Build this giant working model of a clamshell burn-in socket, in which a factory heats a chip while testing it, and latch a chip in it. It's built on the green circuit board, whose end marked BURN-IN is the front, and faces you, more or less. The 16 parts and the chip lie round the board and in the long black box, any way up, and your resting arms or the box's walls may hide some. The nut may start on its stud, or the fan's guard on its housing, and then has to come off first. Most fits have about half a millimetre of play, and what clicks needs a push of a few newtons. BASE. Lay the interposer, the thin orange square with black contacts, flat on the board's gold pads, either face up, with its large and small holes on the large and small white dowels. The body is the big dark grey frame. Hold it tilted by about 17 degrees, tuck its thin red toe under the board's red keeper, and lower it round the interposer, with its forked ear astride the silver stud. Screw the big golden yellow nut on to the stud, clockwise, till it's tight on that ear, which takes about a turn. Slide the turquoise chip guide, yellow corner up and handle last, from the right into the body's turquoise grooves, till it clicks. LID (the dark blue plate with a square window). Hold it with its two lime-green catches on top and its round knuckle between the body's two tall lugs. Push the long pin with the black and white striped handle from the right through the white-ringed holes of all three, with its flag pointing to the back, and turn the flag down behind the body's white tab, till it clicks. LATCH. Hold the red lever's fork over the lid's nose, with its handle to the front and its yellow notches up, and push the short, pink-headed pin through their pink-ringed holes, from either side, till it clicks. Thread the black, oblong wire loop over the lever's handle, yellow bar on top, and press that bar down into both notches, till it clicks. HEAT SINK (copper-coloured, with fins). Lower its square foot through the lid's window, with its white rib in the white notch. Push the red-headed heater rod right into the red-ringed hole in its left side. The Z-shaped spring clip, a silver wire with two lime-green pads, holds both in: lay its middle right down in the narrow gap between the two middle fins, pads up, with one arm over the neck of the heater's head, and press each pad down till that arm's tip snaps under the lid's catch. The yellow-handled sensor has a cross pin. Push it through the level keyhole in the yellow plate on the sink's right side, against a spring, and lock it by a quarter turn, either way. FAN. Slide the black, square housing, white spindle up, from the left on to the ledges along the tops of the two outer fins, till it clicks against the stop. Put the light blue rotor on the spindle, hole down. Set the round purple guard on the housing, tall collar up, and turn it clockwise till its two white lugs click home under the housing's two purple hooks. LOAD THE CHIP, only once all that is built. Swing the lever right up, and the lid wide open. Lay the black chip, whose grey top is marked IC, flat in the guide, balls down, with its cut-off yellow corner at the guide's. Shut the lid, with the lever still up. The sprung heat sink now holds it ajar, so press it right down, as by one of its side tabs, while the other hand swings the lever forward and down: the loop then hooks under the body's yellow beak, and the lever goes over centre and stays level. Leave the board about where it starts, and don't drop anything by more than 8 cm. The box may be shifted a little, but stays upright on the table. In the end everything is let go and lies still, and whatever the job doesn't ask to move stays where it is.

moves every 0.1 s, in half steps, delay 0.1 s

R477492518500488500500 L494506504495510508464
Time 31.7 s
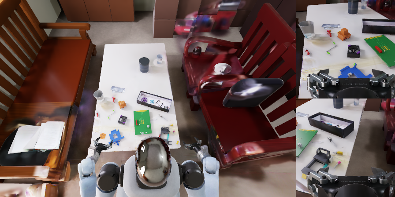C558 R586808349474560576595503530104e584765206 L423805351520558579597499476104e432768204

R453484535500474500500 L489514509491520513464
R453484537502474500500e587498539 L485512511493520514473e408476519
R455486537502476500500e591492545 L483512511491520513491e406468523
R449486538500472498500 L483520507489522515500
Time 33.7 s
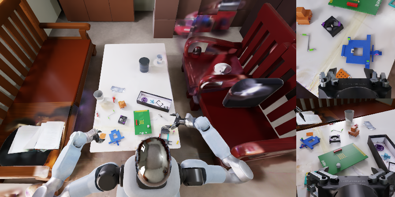C558 R542793382427560533541500591104e639750276 L412820360528590533545518413068e372733247

Re510474505 L477524510486530521500
Re514468507 L477524508484530521500
L477522510484530521500
L477522512486530521500
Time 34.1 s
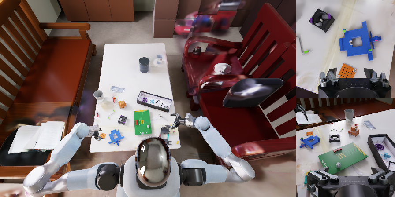C558 R542794382427560533541500591104e640748276 L409823362521596521525515404068e367720264

L475524510486530521500
Re510472505 L477522508487528519500
Re512470507 L481520507489524515500
L484516505489518513500
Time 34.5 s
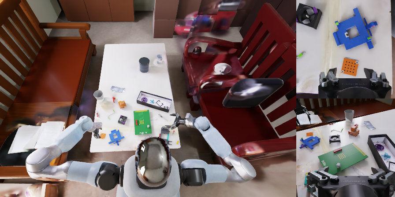C558 R542794382427560533541500591104e641746277 L405827364511599509502509400068e368708282

L488510501493510508500
L492508501496508506500
L490510501495510508500
Re508476505 L490510503493512510500
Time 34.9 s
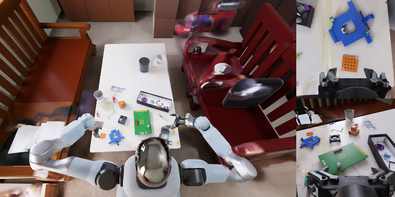C558 R542794382427560533541500591104e641744277 L403829365504600504492504400068e370703292

Re508474505 L490510503493512508500
L490510503493512508500
L492506501496508506500
L496504500
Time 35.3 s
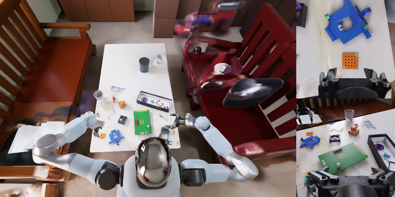C558 R543794382427560533541500591104e642742278 L402831366500600500485500401068e372701297

L498502498
hold
hold
hold
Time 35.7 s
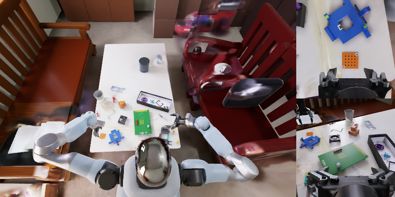C558 R543794382427560533541500591104e642742278 L401831366499600499484499401068e372701299

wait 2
L502528498
L506548496
L507542492
L504532498500498498500
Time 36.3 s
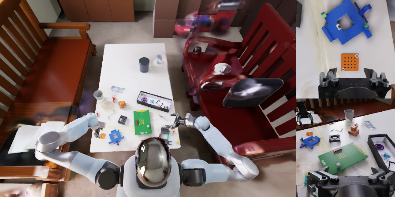C558 R543794382427560533541500591104e642741278 L402838365499600499483499401068e373702302

L504530502
L504528500
L504522500
L504514500
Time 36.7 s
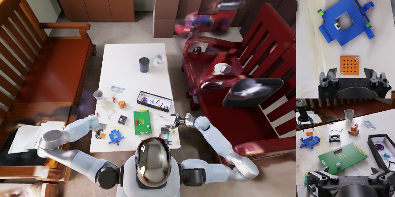C558 R543794382427560533541500591104e642741278 L403843365500600499484499401068e374704305

L502512502
L504510504
L502512502
L502512502
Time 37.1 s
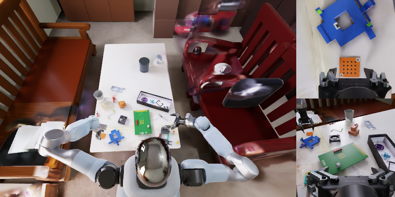C558 R543794382427560533541500591104e642741278 L403846364500600499484499401068e375705307

L502512502
L504506504
L504500504
L504498504
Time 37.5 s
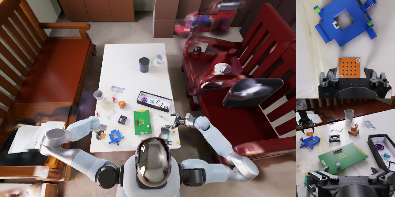C558 R543794382427560533541500591104e642741278 L403847364500600499484499401068e375706308

L502498504
L502498504
L502498502
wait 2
L502502502
L502504502
L500506498
L500500500
